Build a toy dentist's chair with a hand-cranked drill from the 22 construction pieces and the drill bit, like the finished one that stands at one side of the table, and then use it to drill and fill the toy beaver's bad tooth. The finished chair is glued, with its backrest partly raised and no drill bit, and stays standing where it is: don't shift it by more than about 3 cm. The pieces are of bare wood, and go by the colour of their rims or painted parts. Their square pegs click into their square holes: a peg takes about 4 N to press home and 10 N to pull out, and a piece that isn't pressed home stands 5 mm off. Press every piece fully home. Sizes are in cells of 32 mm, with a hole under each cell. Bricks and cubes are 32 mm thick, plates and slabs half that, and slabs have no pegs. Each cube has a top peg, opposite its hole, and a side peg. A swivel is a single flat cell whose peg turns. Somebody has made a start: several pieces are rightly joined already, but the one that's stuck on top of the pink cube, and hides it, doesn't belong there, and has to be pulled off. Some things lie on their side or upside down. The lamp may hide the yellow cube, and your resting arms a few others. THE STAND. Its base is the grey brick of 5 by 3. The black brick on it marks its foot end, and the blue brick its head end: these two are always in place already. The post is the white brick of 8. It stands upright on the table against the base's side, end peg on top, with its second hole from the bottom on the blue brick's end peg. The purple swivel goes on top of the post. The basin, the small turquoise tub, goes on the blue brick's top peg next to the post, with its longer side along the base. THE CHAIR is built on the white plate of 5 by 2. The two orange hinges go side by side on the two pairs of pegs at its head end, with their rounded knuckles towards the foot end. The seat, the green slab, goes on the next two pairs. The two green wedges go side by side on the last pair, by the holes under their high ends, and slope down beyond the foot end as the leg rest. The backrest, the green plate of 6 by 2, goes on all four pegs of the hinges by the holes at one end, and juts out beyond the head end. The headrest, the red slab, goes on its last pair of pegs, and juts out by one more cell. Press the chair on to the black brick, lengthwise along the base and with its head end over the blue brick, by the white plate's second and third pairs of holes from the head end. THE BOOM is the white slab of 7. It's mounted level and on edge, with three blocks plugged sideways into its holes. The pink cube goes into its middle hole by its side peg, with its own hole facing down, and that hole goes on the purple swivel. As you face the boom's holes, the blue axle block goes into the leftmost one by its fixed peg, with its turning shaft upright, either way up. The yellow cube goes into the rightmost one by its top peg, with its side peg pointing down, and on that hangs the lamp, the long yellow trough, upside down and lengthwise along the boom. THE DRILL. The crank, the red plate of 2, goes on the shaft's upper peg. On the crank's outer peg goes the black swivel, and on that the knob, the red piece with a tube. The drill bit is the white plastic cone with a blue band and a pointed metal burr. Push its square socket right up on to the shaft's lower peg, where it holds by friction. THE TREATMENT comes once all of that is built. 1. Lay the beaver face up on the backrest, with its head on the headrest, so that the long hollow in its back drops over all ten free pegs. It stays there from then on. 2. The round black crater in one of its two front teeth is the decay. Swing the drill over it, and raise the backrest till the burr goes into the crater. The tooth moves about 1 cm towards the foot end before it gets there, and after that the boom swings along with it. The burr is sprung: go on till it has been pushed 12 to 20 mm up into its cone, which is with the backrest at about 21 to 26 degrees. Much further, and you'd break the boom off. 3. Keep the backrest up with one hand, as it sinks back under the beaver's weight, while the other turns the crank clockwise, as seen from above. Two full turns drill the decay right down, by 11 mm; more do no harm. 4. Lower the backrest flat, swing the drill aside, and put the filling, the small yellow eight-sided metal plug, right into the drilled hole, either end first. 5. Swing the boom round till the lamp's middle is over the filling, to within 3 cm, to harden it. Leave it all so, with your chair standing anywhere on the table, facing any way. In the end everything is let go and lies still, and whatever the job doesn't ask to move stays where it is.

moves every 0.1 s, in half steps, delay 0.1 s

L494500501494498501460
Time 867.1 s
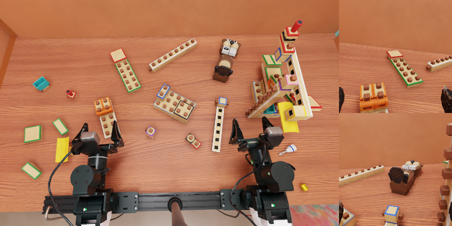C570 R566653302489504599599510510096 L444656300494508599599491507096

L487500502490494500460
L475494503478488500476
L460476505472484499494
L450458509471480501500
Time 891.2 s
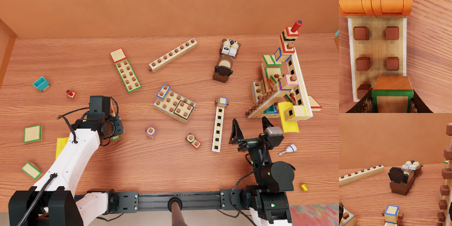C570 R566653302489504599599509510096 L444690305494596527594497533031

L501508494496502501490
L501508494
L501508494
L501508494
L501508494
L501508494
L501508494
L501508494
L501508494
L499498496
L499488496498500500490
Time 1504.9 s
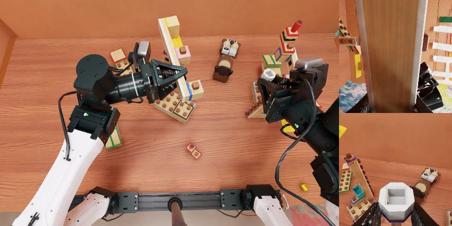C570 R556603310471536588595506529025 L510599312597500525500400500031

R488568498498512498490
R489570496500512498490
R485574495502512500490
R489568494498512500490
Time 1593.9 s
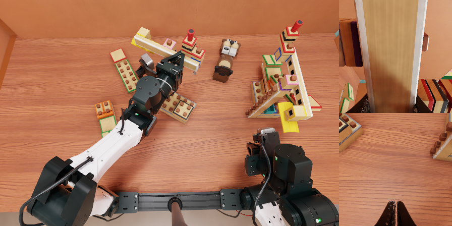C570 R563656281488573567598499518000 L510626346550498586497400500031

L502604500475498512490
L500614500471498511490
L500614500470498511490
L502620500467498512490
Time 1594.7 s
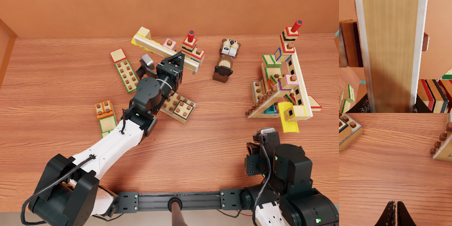C570 R563656281488573567598499518000 L510627346550497586498400497031

L500628500456496506490
L500628500462496505490
L500628500471496505490
L500632500471498511490
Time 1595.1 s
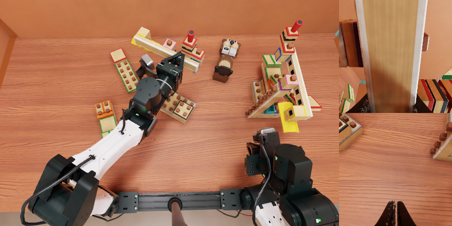C570 R563656281488573567598499518000 L510627346550496586497400497031

L500634498470498519490
L502636498463498524490
L502634498456498526490
L502630500452498519490
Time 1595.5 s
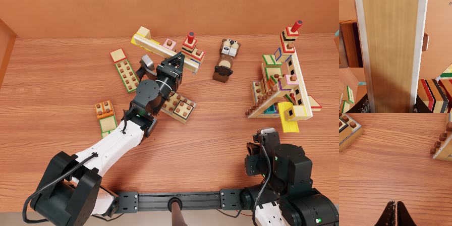C570 R563656281488573567598499518000 L510627346550495586499400495031

L500624500450496509490
L500626500458496504490
L500626500467496504490
L500628500468496506490
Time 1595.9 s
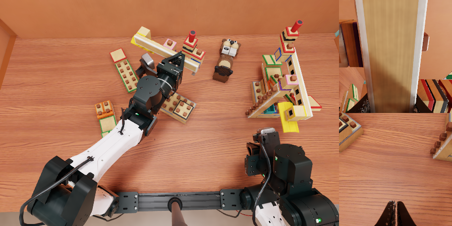C570 R563656281488573567598499518000 L511627346550499586500400499031

L498630498466498508490
L498630498464498509490
L500630498462498509490
L500630500462498509490
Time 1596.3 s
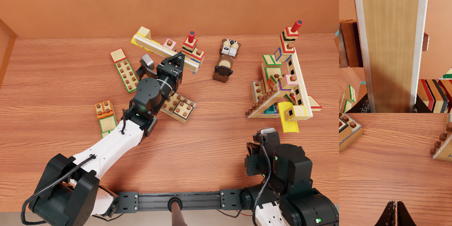C570 R563656281488573567598499518000 L510627346550497586499400497031

L500630500462498509490
L500630498462498509490
L500630500462498509490
L500606500468498508490
L500584500475498505490
L500562500481498505490
L500542500487498504490
L500524500494498501490
L500502500500498500490
L500504500
L500506500
L500506500498498500528
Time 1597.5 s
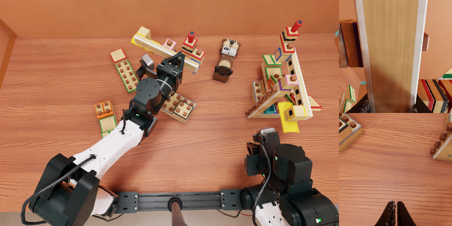C570 R563656281488573567598499518000 L510627346550496586499400496031

L502506500498498500528
L502504500498498500523
L500488500
L500486500
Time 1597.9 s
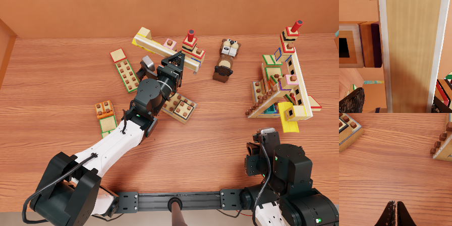C570 R563656281488573567598499518000 L510630346550498586500400498057

L500486500
L500486500
L500486500
L500486500
L500486500
L500486500
L500486500
L500486500
L500486500
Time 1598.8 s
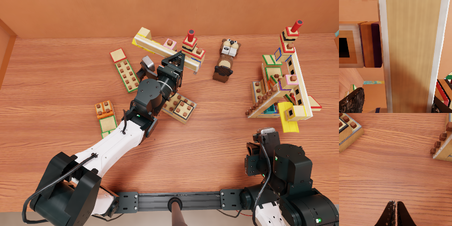C570 R563656281488573567598499518000 L511630346550498587500400498057

L500486500
L500486500
L500486500
L492486486
L486488475
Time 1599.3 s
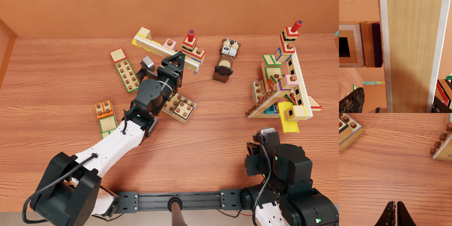C570 R563656281488573567598499518000 L511630346549499587500400499057

L482490468
L485496471
L485498473
L486502475
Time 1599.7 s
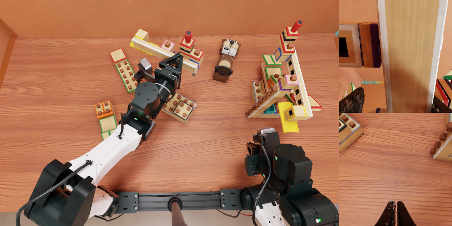C570 R563656281488573567598499518000 L509628343549498587499400498057

L485504473
L487504473
L487506473
L486508475
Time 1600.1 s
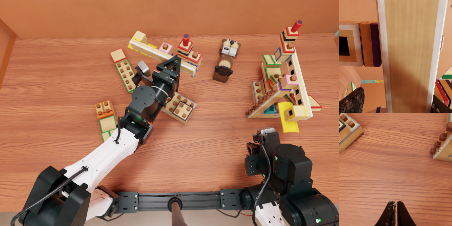C570 R563656281488573567598499518000 L507627341549497587498400498057

L490510478
L493510484
L494510487
L496510489
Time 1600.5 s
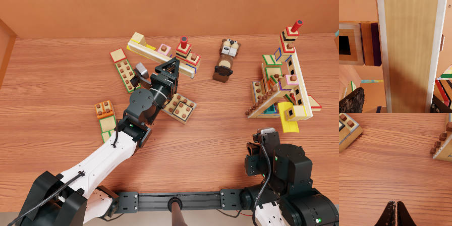C570 R563656281488573567598499518000 L506627339549497587498400497057

L496510489
L496510489
L496510489
L496510489
L498512491
L499512496
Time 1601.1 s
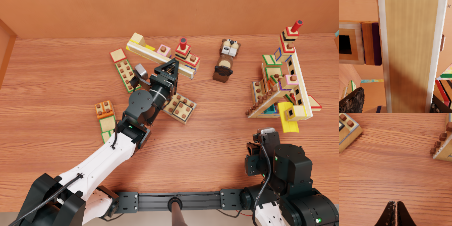C570 R563656281488573567598499518000 L506627338549497587498400497057

L500510498
L500510498
L500508500
L502510502
L505510507
L506510511
L509510516
L511510518
L512510523
L514510525
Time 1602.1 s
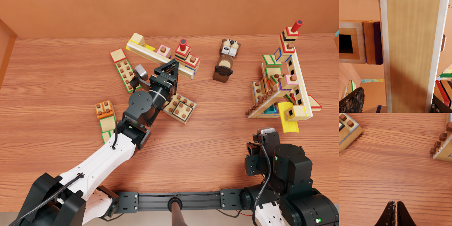C570 R563656281488573567598499518000 L506627338549496587498400497057

L515506527
L517506530
L517504530
L515504529
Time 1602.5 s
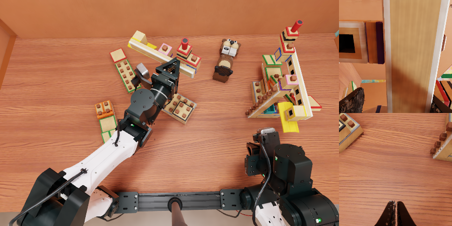C570 R563656281488573567598499518000 L507628340549497587498400497057

L515504529
L515502529
L515502529
L515502529
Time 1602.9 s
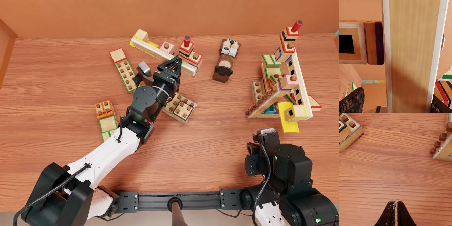C570 R563656281488573567598499518000 L508629342549497587498400498057

L515502529
L512500525
L510498520
L509498518502500502508
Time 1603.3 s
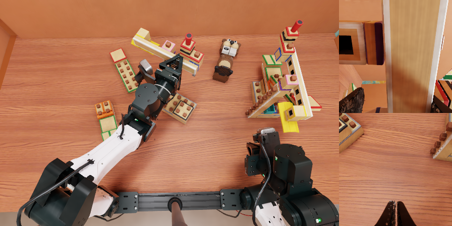C570 R563656281488573567598499518000 L509629343549498587499400498057

L509498518502500502508
L509496518
L507494518
L507494518
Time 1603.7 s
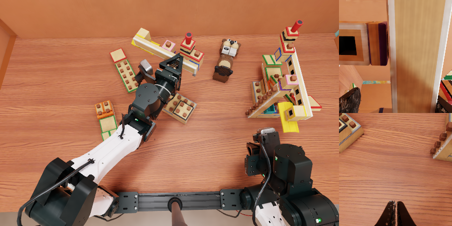C570 R563656281488573567598499518000 L509630343549498587499400498064

L507494518
L507494518502500500511
L507494518502500500511
L506490513502500500506
L506486513
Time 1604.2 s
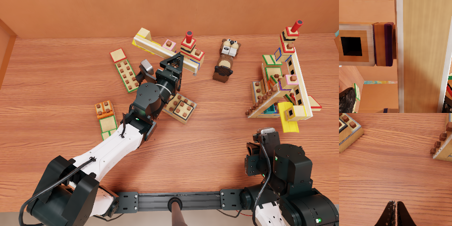C570 R563656281488573567598499518000 L510631344549499587499400499074

L504486513
L504486511
L504486511504500499511
L504486511504500499511
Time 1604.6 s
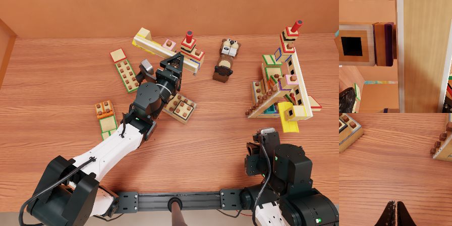C570 R563656281488573567598499518000 L510631344549500587500400500077

L504482511504500499505
L504480511
L504480511506502499500
L504480511506502499500
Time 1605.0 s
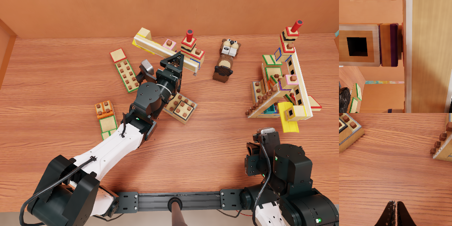C570 R563656281488573567598499518000 L510632344549500587500400500085

L504480511
L504480511
L504480511
L502480509
L501480506
L499482504
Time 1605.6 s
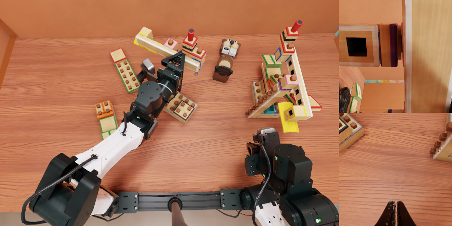C570 R563656281488573567598499518000 L511632345550500586500400500085

L499482504
L497482504
L497482504
L497482504
L499482504504498499495
L501480506504498499495
L501482506504498499492
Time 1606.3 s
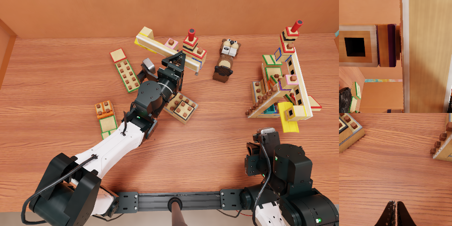C570 R563656281488573567598499518000 L511631345551500586500400500081

L500484508502498500495
L501486506502498500492
L501488506502498500495
L501488506502498498492
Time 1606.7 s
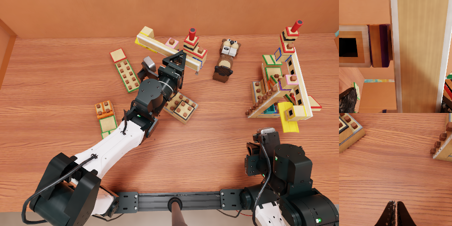C570 R563656281488573567598499518000 L511630346551500586500400500070

L501490506502498500495
L503492507500498500492
L503494507500498500495
L503494507500498500492
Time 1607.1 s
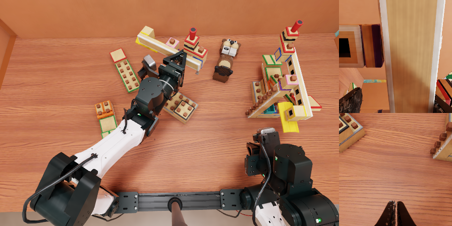C570 R563656281488573567598499518000 L512629346551499586500400499060

L503496505500498500495
L503496505498498500492
L505498505498498500495
L505500505498498500492
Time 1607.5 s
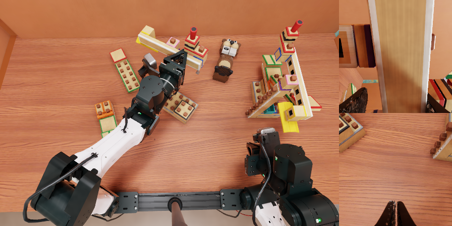C570 R563656281488573567598499518000 L512628347551499586500400499050

L505502505498498500495
L506502503498498500492
L507504503498498502495
L507504503496498501492
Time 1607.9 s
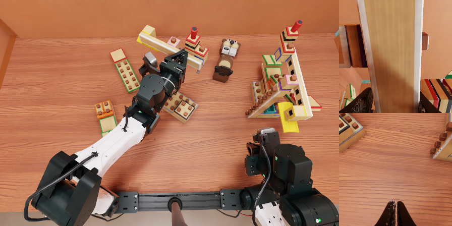C570 R563656281488573567598499518000 L513627348551499586500400499039

L507506503496498501494
L506508503496498501490
L504510501496498501493
L504510501498498500494
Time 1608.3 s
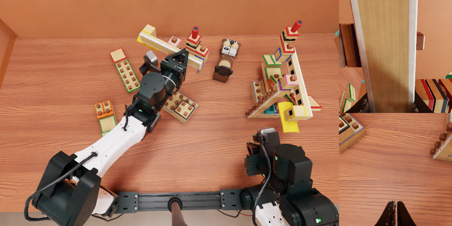C570 R563656281488573567598499518000 L513626348551500586500400500032

L504510501498498500494
L504510501498498500504
L504510501498498500490
L504510501
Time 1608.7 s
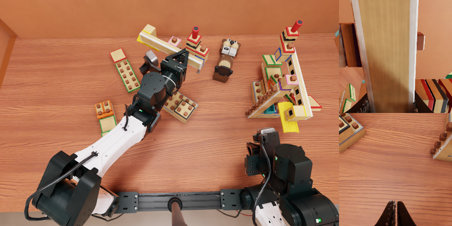C570 R563656281488573567598499518000 L513626348551499586500400500032

L502510500
L502510500
L502510500
L502510500
L502510500
L502510500
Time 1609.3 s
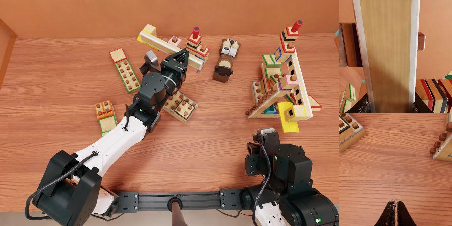C570 R563656281488573567598499518000 L514627348551499586500400499031

L502510500
L502508500
L500508500
L500508500
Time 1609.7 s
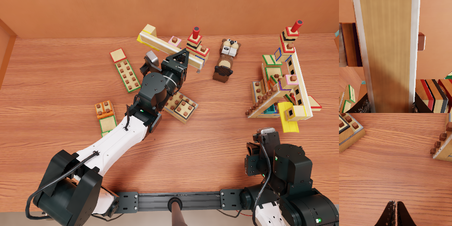C570 R563656281488573567598499518000 L514627348550499587500400499031

L502508498
R494486511504496501540 L502510500
R488474520506494503540 L502512500
R477454536509490504537 L504512501
R469436547513488507516 L504514501
R469434545513488507507 L502514500
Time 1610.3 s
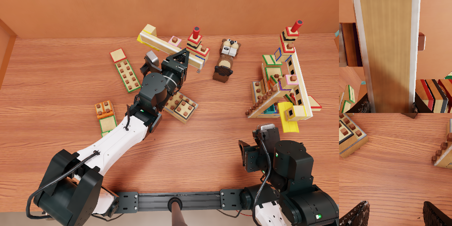C570 R562652285486570570598500519051 L514627348550499587499400499031

R465436544513484507500 L504516499
R461434548513482507500 L504518501
R458432549513482507500 L504518499
R456432549513482507500 L504520499
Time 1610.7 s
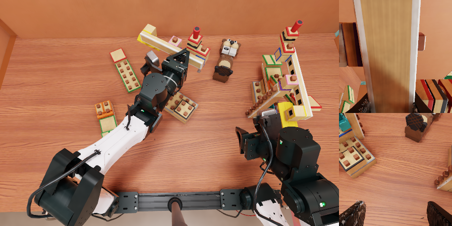C570 R558643294481564574597502524055 L514627349550498587499400498031

R456432551515482507500 L504520501493500503490
R456432551515482507500 L504522501493500503490
R454434550515480507500 L502520500493502503490
R452432550515480507500 L502520500493502503490
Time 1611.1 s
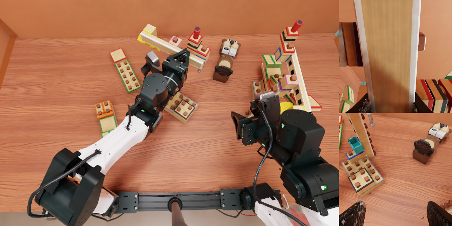C570 R552633303474558577595503530055 L514627349550498587499400498031

R452434550515480507500 L504520499493502503490
R450434550515480507500 L502520500
R448436551517480507500 L502520500
R448436549517480505500 L504520501
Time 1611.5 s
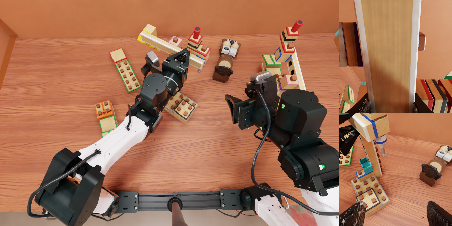C570 R546624313466551579593504537055 L514627349550498587499400498031

R448438549517480505500 L504520501
R447438553517480505500 L502520500
R448438549517480505500 L502520500
R446440551517478505500 L502520500
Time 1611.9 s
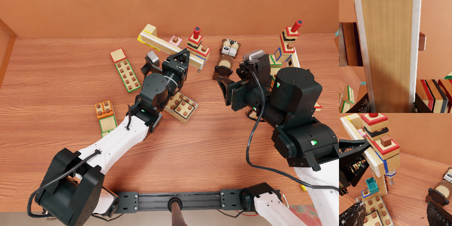C570 R540616323459544580590503544055 L514627349550498587499400498031

R446444547515480505500 L502520500
R450450541515480505500 L504520499
R461462525511484504500 L502520498
R464468518510486502500 L502518498
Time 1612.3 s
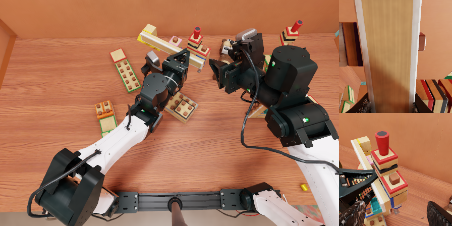C570 R533610332452536580586502551055 L514627349550498587499400498031

R466468518510488502500 L502518498
R466466520510488502500 L502520498
R470472517510490502500 L502518498
R473474513508490501500 L502518498
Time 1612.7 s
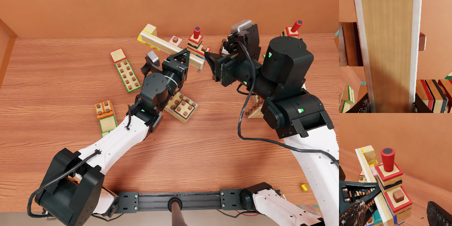C570 R530607335449533579584501554055 L514627349550498587499400498031

R476478508508490501500 L502518498
R476476510508490501500 L502520498
R476478510508490501500 L502518498
R475478512506492501500 L502518498
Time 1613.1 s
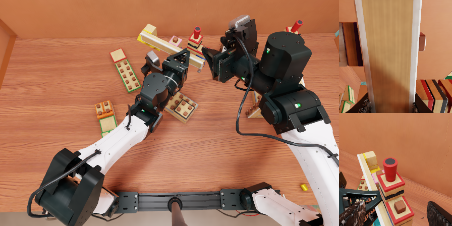C570 R528605337447531579583500555055 L514627349550498587499400499031

R478480506506492501500 L502518498
R481480503506492501500 L502518498
R484482501506494501500 L502518498
R486484499504494501500 L502518498
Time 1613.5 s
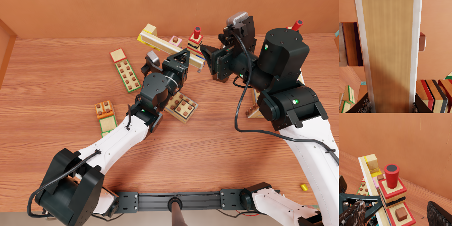C570 R527604339446530579582500557055 L514627349550498587499400499031

R486486499504494501500 L502518498
R486486499504494501500 L502518498
R488486500504496501500 L502516498
R488486500 L500516500
R488486500 L500516500
R488486500 L500516500
R488486500 L500516500
R489488502 L500516500
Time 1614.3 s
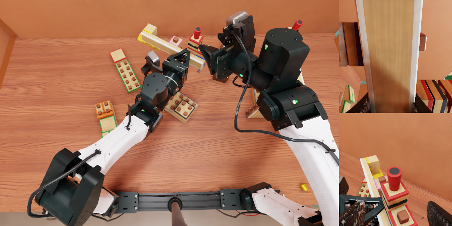C570 R527604338445529578582500557055 L515627349550499587499400499031

R494494501 L500516500
R496498501 L500514500
L500514500
L500514500
L500514500
L500514500
L500514500
L500514500
L500514500
L500514500
L500512500
L500512500
L500512500
L500510500
R491504515 L500512500
R480508529 L500510500
